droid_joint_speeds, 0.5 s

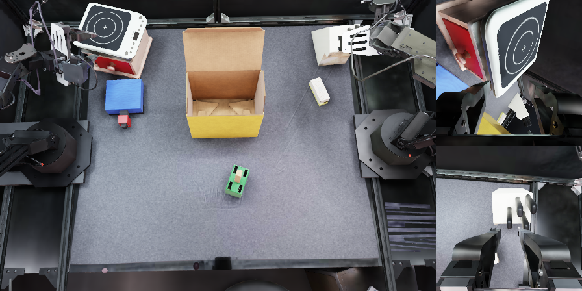R joints -43 -41 46 -25 59 52, 225 -345 206, 55 4 -83, 8 -100 0, 24. L joints 87 -41 65 -65 40 159, 250 336 171, 55 -61 -56, 60 -18 78, 52. Camera -285 9 1010, 29 0 -96, -2 -100 -1

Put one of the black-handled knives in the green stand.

[0.00, 0.00, 0.00, 0.00, 0.00, 0.00, 0.55, 0.00, 0.01, 0.01, -0.02, -0.01, 0.01, 0.02]
